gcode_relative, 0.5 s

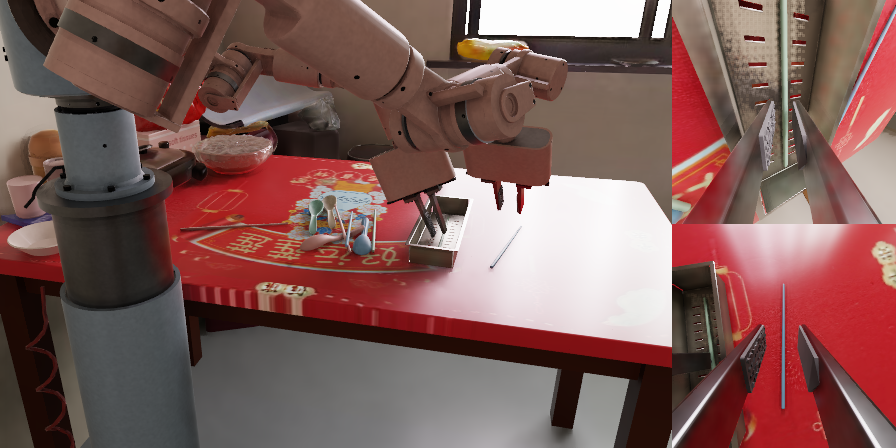R 704 -104 95, 46 26 -85, 52 -85 2, 30. L 612 -5 25, 24 -39 -89, 62 -64 45, 16. Camera -105 -867 493, 45 81 -38, 87 -49 0

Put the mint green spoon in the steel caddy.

T1 G91 G1 X0.0 Y0.0 Z0.0 A0.0 B0.0 C0.0 S30.4
T2 G91 G1 X-0.3 Y0.0 Z27.8 A-0.3 B-0.4 C0.1 S29.9
